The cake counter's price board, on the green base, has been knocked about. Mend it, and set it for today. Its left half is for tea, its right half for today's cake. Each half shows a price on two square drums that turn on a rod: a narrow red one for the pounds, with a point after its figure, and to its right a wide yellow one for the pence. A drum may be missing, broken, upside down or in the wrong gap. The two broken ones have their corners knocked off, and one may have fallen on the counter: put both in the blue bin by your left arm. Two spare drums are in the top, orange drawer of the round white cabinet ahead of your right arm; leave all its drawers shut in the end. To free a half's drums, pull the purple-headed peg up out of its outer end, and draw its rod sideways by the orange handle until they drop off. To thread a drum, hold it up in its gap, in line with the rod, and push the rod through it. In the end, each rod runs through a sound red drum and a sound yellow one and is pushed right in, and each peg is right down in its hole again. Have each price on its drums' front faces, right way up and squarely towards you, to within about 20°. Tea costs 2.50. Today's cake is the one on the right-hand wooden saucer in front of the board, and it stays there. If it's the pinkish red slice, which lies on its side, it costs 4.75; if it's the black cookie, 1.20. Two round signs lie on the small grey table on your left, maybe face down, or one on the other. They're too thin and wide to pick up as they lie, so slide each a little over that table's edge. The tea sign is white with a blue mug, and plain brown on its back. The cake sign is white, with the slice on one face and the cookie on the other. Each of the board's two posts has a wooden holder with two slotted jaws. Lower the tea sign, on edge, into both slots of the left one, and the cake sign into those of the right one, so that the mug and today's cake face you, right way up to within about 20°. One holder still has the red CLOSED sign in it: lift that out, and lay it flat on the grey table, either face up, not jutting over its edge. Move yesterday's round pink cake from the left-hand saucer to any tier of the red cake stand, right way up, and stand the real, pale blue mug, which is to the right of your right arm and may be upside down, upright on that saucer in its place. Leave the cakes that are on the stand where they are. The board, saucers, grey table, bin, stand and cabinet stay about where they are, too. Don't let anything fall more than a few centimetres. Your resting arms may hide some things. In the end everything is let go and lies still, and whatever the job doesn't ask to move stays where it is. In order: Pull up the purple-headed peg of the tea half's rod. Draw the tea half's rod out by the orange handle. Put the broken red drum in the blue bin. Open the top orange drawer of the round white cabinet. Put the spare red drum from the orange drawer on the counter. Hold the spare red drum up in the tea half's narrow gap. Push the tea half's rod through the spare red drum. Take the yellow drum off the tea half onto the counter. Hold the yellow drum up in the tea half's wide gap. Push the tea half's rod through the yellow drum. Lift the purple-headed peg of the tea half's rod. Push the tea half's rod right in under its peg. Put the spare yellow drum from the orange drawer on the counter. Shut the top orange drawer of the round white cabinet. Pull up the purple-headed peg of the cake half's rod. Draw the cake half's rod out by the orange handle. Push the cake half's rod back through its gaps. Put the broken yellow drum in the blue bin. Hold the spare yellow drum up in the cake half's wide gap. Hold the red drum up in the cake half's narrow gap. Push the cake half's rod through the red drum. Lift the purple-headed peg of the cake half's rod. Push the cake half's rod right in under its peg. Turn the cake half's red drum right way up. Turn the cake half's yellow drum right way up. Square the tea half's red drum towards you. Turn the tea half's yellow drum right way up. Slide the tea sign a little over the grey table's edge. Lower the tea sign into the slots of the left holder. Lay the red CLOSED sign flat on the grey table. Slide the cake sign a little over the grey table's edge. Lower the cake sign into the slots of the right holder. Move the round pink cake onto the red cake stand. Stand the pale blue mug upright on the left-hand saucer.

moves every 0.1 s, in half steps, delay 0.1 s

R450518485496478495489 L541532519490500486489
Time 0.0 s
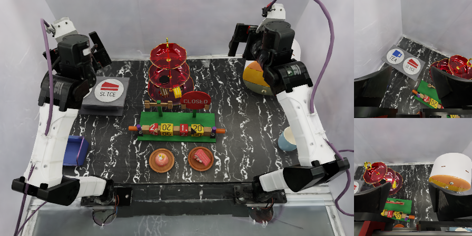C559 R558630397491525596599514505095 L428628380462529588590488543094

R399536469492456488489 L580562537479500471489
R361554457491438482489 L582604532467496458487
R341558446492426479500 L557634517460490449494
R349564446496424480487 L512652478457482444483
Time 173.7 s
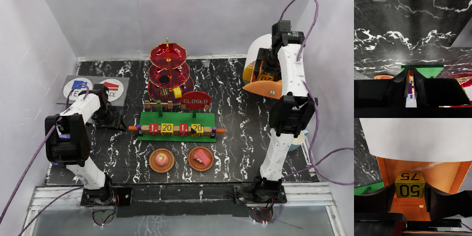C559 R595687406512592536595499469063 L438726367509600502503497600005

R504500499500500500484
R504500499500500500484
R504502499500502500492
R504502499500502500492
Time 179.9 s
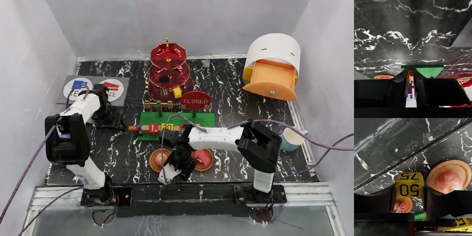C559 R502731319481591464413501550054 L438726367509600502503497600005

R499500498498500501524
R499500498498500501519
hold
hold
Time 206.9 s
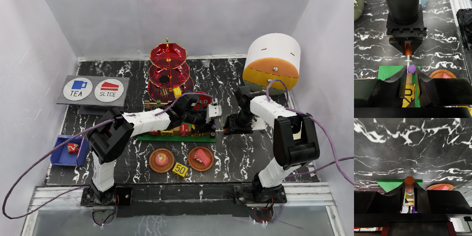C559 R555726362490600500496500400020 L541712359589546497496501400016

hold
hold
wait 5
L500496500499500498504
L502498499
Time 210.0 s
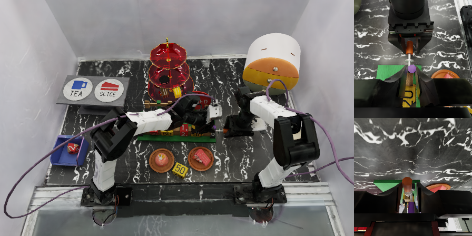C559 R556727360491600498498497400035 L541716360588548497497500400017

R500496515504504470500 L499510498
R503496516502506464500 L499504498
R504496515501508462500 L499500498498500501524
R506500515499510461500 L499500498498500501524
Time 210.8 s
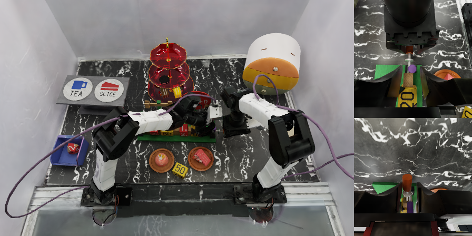C559 R555726360514599499500499400035 L541718360587549497497499400040

R506502513502508491500 L479454500
R504502515502508493500 L480438502
R502502514500506494500 L482426501503502495500
R500502515503506497500 L483424499505502494500
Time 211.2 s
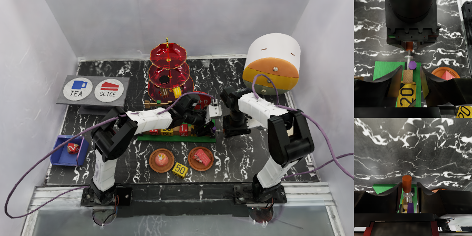C559 R557726360518598497498497400035 L539716360586551497499496400040

R498498513 L484426496504504493500
R497498511 L486436494504504493500
R495498510 L488442495505504494500
R494498508 L488444495505506494500
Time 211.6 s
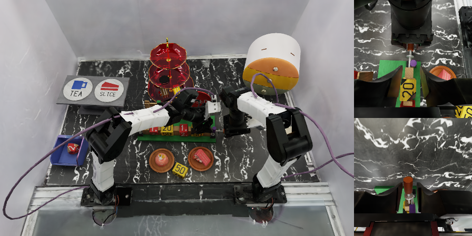C559 R557727360519598497496497400035 L538712360586551497499496400040

R494498508 L490442495504506493500
R496498507 L488440495506506492500
R497498505 L490444495506506492500
R497498503 L494448493506506492500
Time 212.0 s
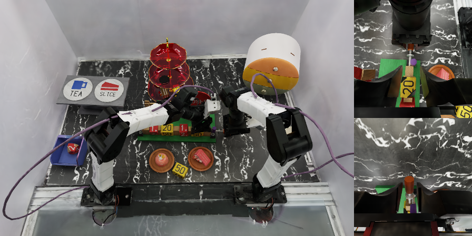C559 R556727361519598498496499400035 L537710361585552497500495400040

L496452493508506491500
L496456493506506492500
L496456493508506491500
L496456493508506491500
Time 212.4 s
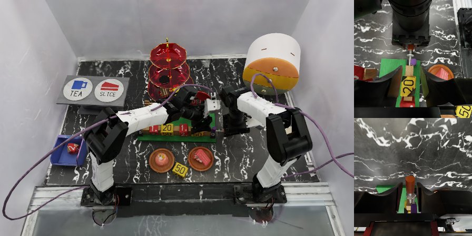C559 R556727361518598498496499400035 L536709361585552497500495400040

L498460494505506490500
L499474496504504493500
L498496499
L498510501
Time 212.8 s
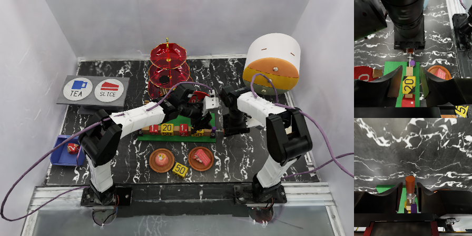C559 R556727361518598498496499400035 L536702360588548497497499400040

L500512500
L500514500
L500512500
L500512500
L500512500
L500512500
L500512500
L500512500
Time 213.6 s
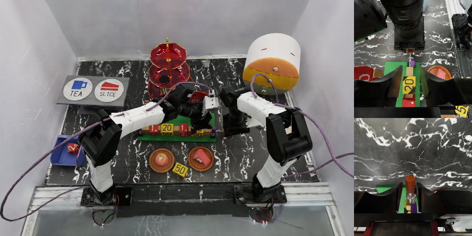C559 R556727361518598498496499400035 L536702360588548497497499400040

L500510500
L500508500
L500508500
L500508500
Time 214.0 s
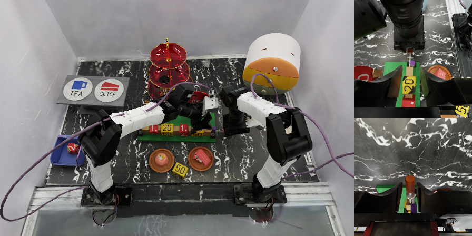C559 R556727361518598498496499400035 L536702360588548497497499400040

L500508500
L500506500
hold
hold
hold
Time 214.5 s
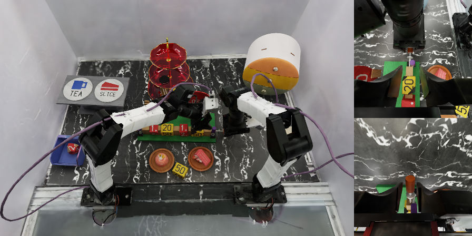C559 R556726361518598499496499400035 L536703360588548497497499400040

hold
R502500499500500500492
R502500499500500500492
R502500499500500500484
R502500499498500501484
R502502499498500501485
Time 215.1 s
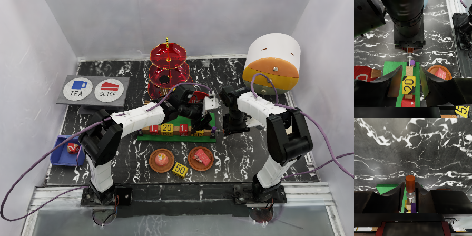C559 R556726361518598499496500400020 L536703360588548497497499400040

R502502499498500501488
R500502500498498501492
R499502498498498501492
R499502498498498501492
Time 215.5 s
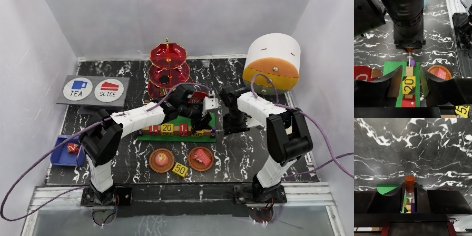C559 R556726361518598499496500400020 L536703360588548497497499400040

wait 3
R506500498
R512500497
R518500497
R522500496
R522500496
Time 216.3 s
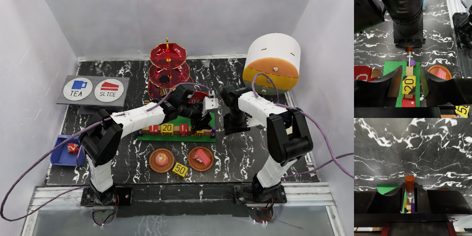C559 R557726362517599498496499400020 L536703360588548497497499400040

R528500496
R532500495
R538500495
R542498494502500493490
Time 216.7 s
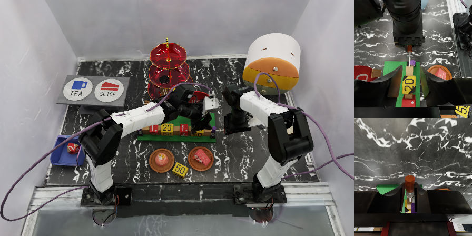C559 R557726362514599497496497400020 L536703360588548497497499400040

R546498495504500491490
R548500494503500489490
R546500495503500489490
R548500494505500488490
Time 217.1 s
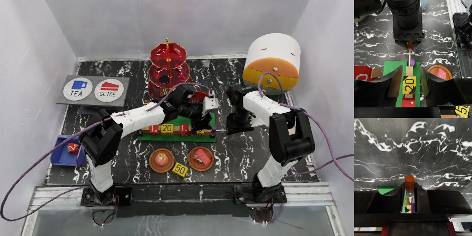C559 R560726362513599496496497400020 L536703360588548497497499400040

R550500494505500488490
R550500494505500488490
R548500494503500489490
R541504492502500491490
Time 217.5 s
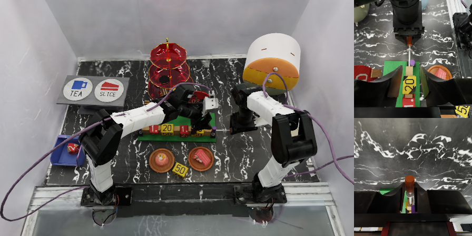C559 R564725362514599498497498400020 L536703360588548497497499400040

R537506491502502491490
R541506490502502491490
R545504489502502491490
R545504491501502489490
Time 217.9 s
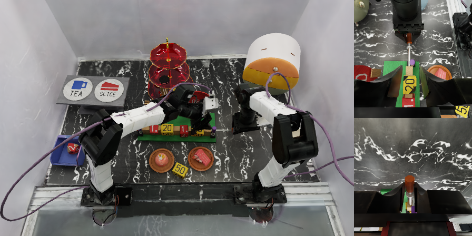C559 R566725362513599498498498400020 L536703360588548497497499400040

R547504489501502489490
R547504489501504489490
R553504489500504487490
R553504489500504487490
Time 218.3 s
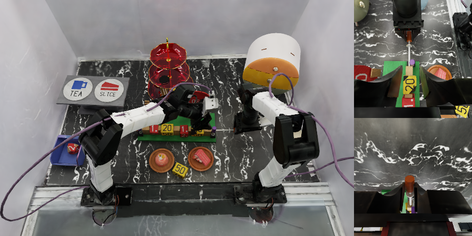C559 R568725362512599498498499400020 L536703360588548497497499400040

R551504489500502487490
R553504489500502485490
R555504488500504485490
R557504488502504485490
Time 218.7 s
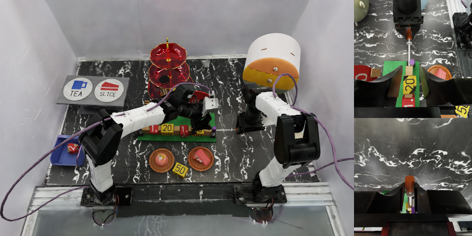C559 R570725362510599498498498400020 L536703360588548497497499400040

R559504487501504483490
R555504488501504483490
R541506490499502484490
R536508489499502484490
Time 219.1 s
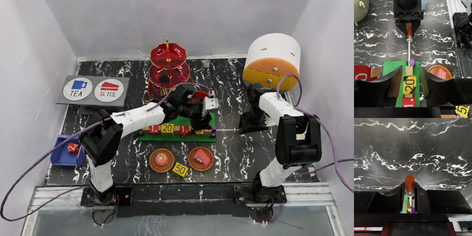C559 R573725362510599499498499400020 L536703360588548497497499400040

R536508489499502484490
R536508489499502484490
R538508489499502484490
R536506489499502484490
R536506489499502484490
R536506489499502484490
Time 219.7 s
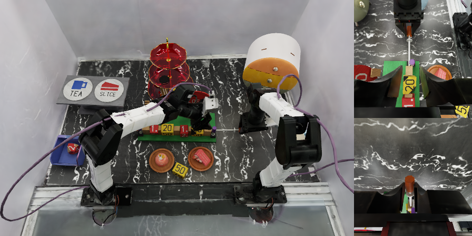C559 R573725362510600499498499400020 L536703360588548497497499400040

R536506489499502484522
R536506489499502484522
R535506490499504484518
R514506492498502492500
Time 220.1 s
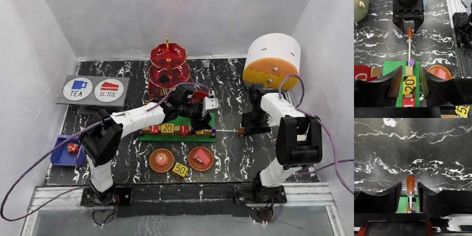C559 R578725361516599499497500400041 L536703360588548497497499400040

R498506494
R493504498
R491504498
R498478501
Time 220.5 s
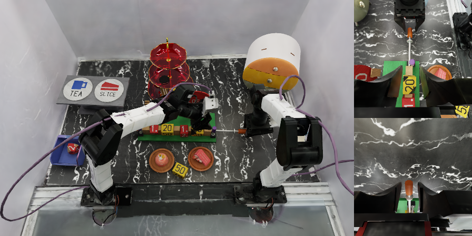C559 R579725360519598499497499400041 L536703360588548497497499400040

R504452501
R509430502
R511414509
R498440507
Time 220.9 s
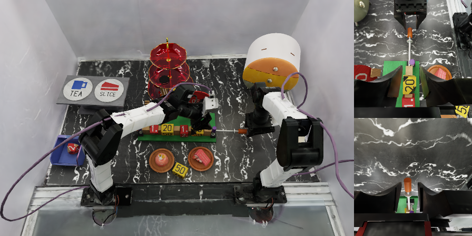C559 R580719361518598498496499400041 L536703360588548497497499400040

R485470500
R476494497
R474500503
R473504506
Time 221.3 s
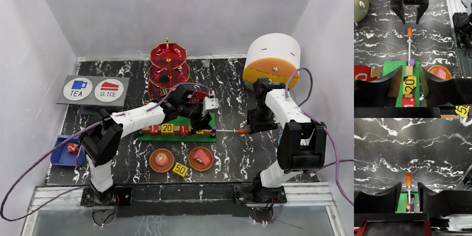C559 R579716360519598498498498400041 L536703360588548497497498400040

R475506507
R475508507
R477510507
R483510505
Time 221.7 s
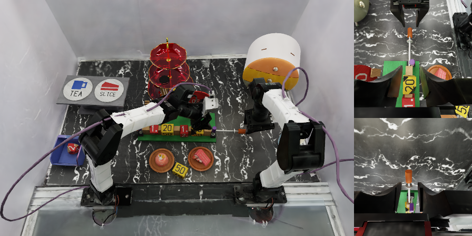C559 R576716360519598499498499400041 L536703360588548497497498400040

R487510506
R489510505
R490508507
R490508507
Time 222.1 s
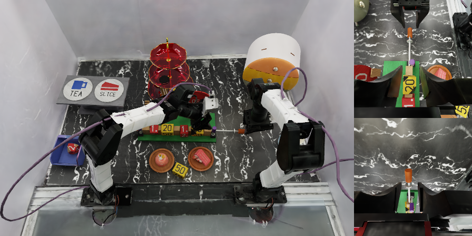C559 R576716360519598499497499400041 L536703360588548497497498400040

R490508507
R491508505
R493508504
R495504504
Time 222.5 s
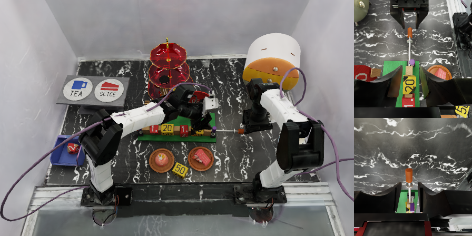C559 R575717361518598498497499400041 L536703360588548497497498400040

R496502501
hold
hold
hold
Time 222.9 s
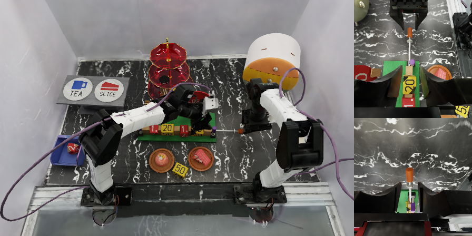C559 R575717361517599498496499400041 L536703360588548497497498400040

hold
R499516498
R498528499
R496536499
R497528503
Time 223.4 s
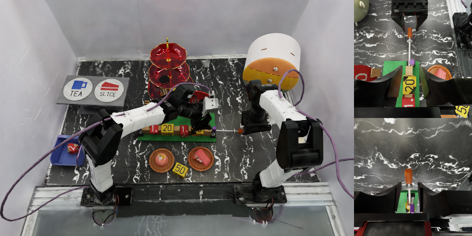C559 R574720360517598497497498400041 L536703360588548497497498400040

R498522507
R498518507
R497520505
R499520504
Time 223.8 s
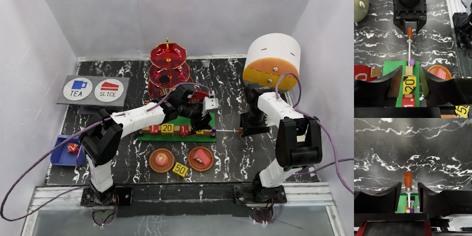C559 R574723360517598498497498400041 L536703360588548497497498400040

R499520504
R501518504
R501516504
R501510502
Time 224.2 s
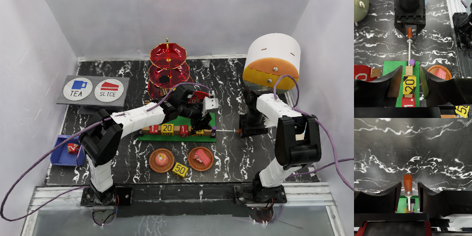C559 R574727360517598498497498400041 L536703360588548497497498400040

R501506502
hold
hold
hold
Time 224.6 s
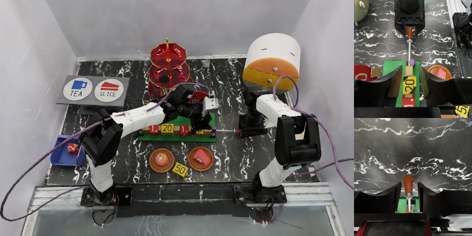C559 R574727361517599498497499400041 L536703360588548497497498400040

R500502500499500498492
R500500500499500498492
R502500499499500498484
R502500499499500498484
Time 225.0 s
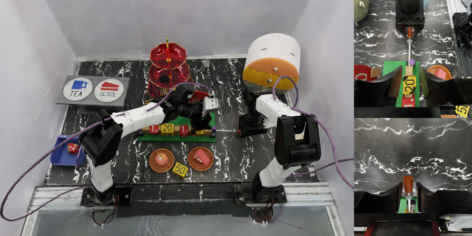C559 R573727361517599498497499400031 L536703360588548497497498400040

R502500501499500498484
R504500499500500500486
R502498499500500500487
R502498499500500500492
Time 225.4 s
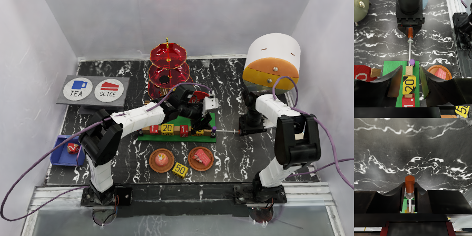C559 R573728361517599498496499400021 L536703360588548497497498400040

R502498499500500500492
R502500499500500500492
R502498499
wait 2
R506496500
R510492499
R515488500
R515488500
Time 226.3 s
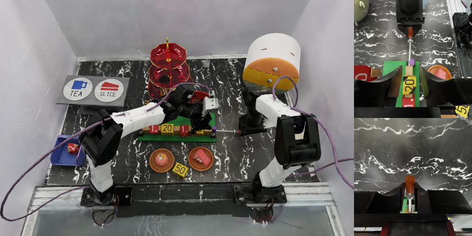C559 R573728361517599498496499400021 L536703360588548497497498400040

R520488498
R527488499
R531486499
R530486497501498496490
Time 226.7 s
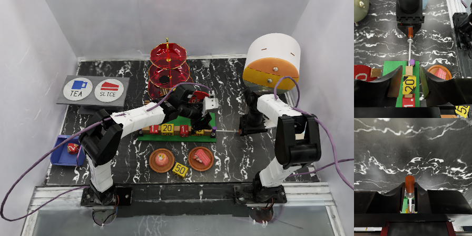C559 R575727361515599498495498400021 L536703360588548497497499400040

R520486498503496495490
R513488500503496495490
R511486501503496495490
R511486501503496495490
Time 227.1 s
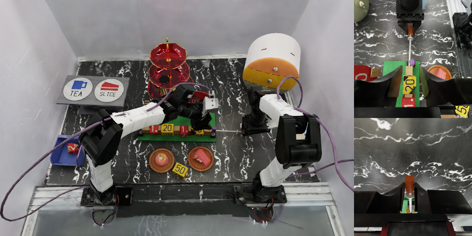C559 R576727360516599497495498400021 L536703360588548497497499400040

R511486501503496495490
R510488499
R508490500
R504492499
R499496498
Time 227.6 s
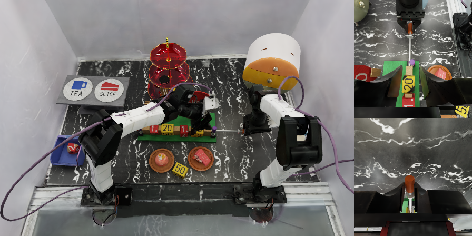C559 R578726361518598499496500400021 L536703360588548497497499400040

R498496499
R498498499
R497498497
R495498497
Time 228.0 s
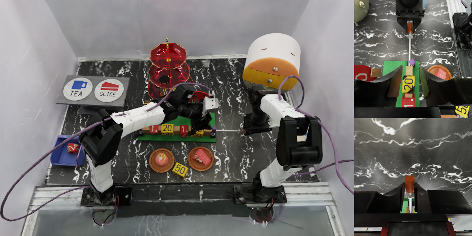C559 R578726361519598499496500400021 L536703360588548497497499400040

R495498497
R495498497
R495500497
R495500497
R495500497
R495500497
R495500497
R495500497
R497500497
hold
L483518505505500526513
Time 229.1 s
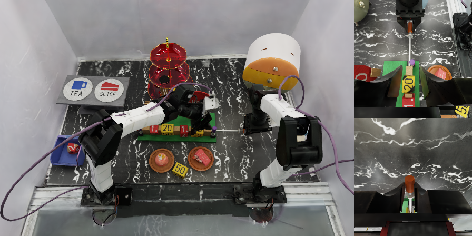C559 R578726361519598499496500400021 L536703360588548497497499400040

L467536508509498552513
L451556512513498573522
L433584507514496590513
L414612498511496601510
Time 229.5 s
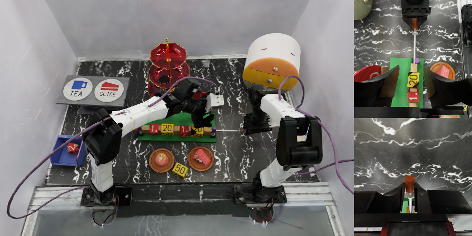C559 R578726361519598499496500400021 L535702364577564503499506400064

L401618497510494607500
L414590498507496583500
L429560498504498557500
L444536495501500533500
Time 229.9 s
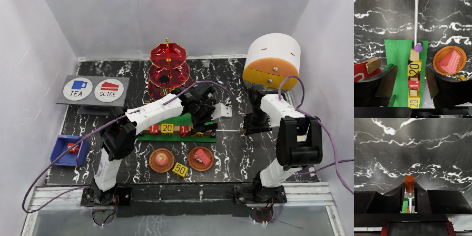C559 R578726361519598499496500400021 L528714363547588507498509400065

L462518499502502520500
L475514501501502512500
L482512501501502510500
L486510502500502506500
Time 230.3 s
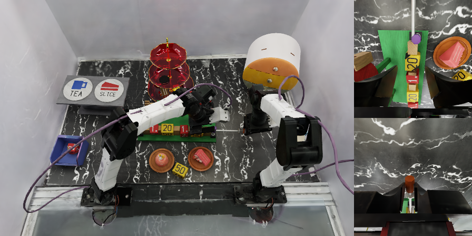C559 R578726361519598499496500400021 L524715363541591508497510401065

L492508500
L494508502
L496508501
L498506501
